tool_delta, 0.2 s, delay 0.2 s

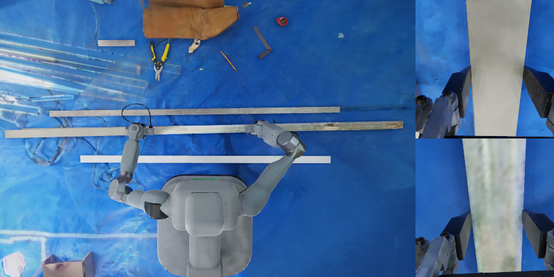R 323 2379 -43, 0 100 0, -2 0 100, 51. L -394 2377 -59, 0 100 0, 2 0 -100, 51. Camera 2408, 1 100 -5, 100 -1 0

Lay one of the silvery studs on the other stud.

R500501500500500500519 L500498501501500499519
